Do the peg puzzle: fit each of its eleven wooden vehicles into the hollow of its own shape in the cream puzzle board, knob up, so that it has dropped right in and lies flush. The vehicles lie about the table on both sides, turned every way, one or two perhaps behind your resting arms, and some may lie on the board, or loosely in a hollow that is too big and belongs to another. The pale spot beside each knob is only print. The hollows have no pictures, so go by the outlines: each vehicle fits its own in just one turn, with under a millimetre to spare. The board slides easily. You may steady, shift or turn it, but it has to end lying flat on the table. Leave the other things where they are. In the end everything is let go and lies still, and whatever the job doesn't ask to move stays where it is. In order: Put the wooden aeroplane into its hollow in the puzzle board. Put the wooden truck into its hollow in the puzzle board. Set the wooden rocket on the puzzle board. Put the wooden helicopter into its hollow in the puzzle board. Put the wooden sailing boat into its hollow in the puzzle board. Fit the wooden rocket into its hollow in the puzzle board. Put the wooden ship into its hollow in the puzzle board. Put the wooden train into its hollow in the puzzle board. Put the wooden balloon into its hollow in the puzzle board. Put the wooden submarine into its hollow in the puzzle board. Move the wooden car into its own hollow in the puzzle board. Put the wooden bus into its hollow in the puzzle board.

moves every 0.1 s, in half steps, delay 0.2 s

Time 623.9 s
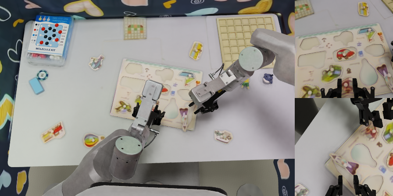C573 R533696301451582470448501585022e607595272 L500690302525573564593500464022e424671221

R496506490497502508500
R496506490497500508500
R497506492496500507500
R499502496e506514494
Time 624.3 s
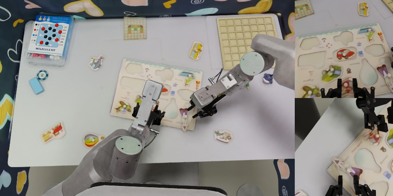C573 R532698298447578468448500585022e607598272 L500690302525573564593500464022e424671221

Re506510494
R497498503
hold
R499496504
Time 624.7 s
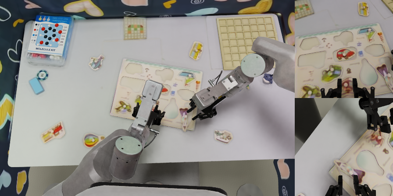C573 R532698297445576466448501585022e608600271 L500690302525573564593500464022e424671221

R500496503
hold
hold
hold
hold
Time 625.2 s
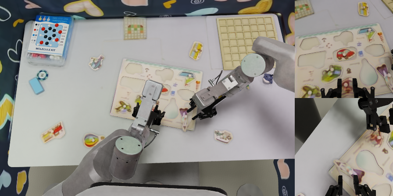C573 R532698298445576466448500586022e608600271 L500690302525573564593500464022e424671221

R492510503
R483518506
R480518503
R486516497
R489516494
R490516493
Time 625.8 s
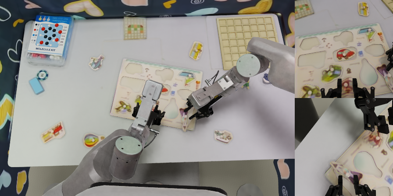C573 R529701298445577467448500586022e606601273 L500690302525573564593500464022e424671221

R491512494
R491512494
R491514494
R494510494
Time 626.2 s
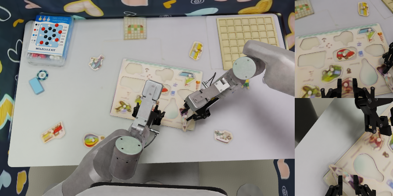C573 R527703298445576467448500586022e605603273 L500690302525573564593500464022e424671221

R499508496500500500495
R500506497501500499495
R499504496500500500495
R499502496499500499495
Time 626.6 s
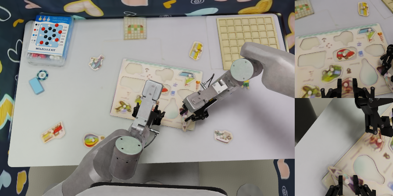C573 R526704297445577467448500586020e604603274 L500690302525573564593500464022e424671221

R500502497499500499495
R501502499500500500495
R501502499500500500495
R500502500500500500495
